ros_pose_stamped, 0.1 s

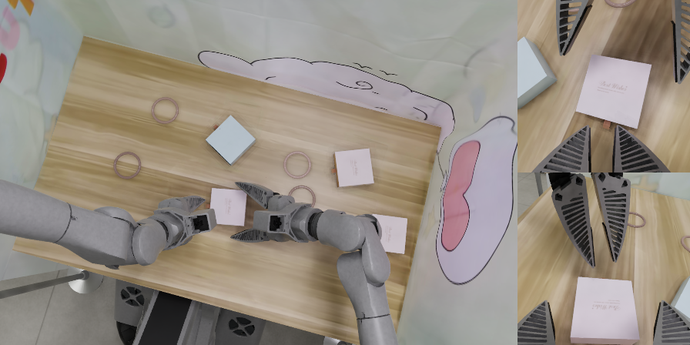R 431 -112 83, -2 72 -69, 97 17 15, 119. L 411 -23 77, 30 -17 -94, -88 -42 -21, 26. Camera 388 -177 1198, 13 4 -99, 25 -97 0
right_pose: {position: {x: 0.4306, y: -0.1122, z: 0.0835}, orientation: {x: -0.570, y: -0.723, z: -0.301, w: 0.250}}
right_gripper: {position: 0.1187}
left_pose: {position: {x: 0.4112, y: -0.0230, z: 0.0767}, orientation: {x: -0.824, y: 0.540, z: -0.175, w: 0.013}}
left_gripper: {position: 0.0260}

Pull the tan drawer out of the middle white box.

right_pose: {position: {x: 0.4315, y: -0.1062, z: 0.0724}, orientation: {x: -0.576, y: -0.723, z: -0.286, w: 0.253}}
right_gripper: {position: 0.1141}
left_pose: {position: {x: 0.4124, y: -0.0225, z: 0.0704}, orientation: {x: -0.814, y: 0.558, z: -0.161, w: 0.005}}
left_gripper: {position: 0.0258}
